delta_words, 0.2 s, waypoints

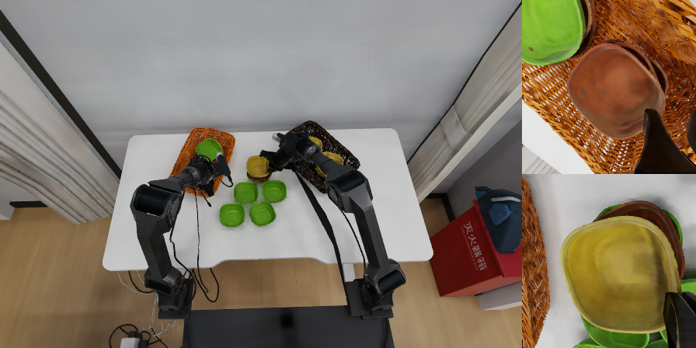R 32 1046 629, -36 93 9, 89 37 -25, 3. L -217 1029 573, -17 92 36, 40 40 -83, 25. Camera 1152, -1 87 50, 100 1 0

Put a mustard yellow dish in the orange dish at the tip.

R left 6 up 4 near 2 tipleft 1 close 3 L left 5 down 4 near 4 tipnear 1 open 1
